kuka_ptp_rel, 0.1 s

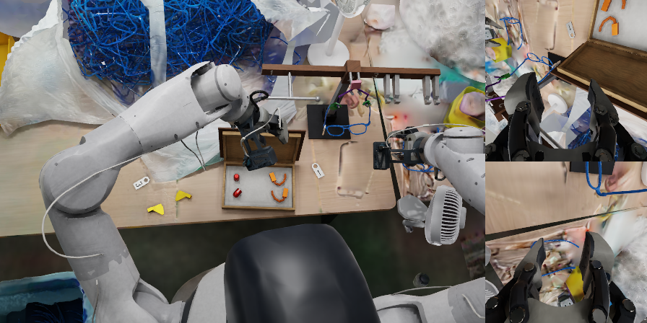R joints -110 57 81 -105 -38 -27 -9, 462 -354 143, 43 22 -88, 89 7 45, 44. L joints -31 -66 30 -83 92 -29 51, 431 -19 241, -9 -57 -81, -9 82 -57, 57. Camera 45 54 1144, 34 0 -94, 2 -100 0

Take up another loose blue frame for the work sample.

R: PTP_REL {A1 -1.63, A2 0.74, A3 -0.10, A4 2.72, A5 -0.25, A6 -3.23, A7 -0.96}
R: GRIP(45.1)
L: PTP_REL {A1 -0.64, A2 1.30, A3 1.06, A4 -2.18, A5 2.04, A6 0.88, A7 0.38}
L: GRIP(57.9)
